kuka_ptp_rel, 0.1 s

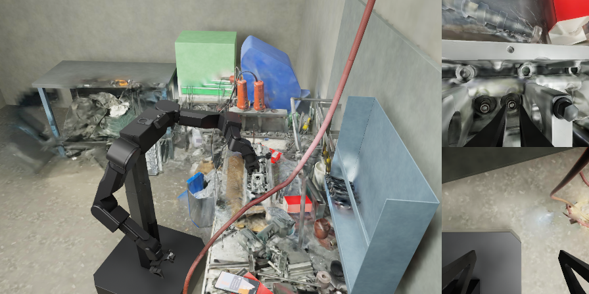R joints 23 8 -3 -79 -7 4 30, 313 -271 -328, 44 0 -90, 0 -100 0, 99. L joints 77 -25 -76 91 97 80 -50, 669 118 125, 42 -7 -90, 27 -94 20, 15. Torso joints 12. Base. Camera 979 -1190 1214, -30 77 -56, 93 36 0

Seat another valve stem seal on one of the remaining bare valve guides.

L: PTP_REL {A1 0.07, A2 -0.03, A3 -0.02, A4 0.00, A5 0.00, A6 0.00, A7 -0.03}
L: GRIP(14.1)
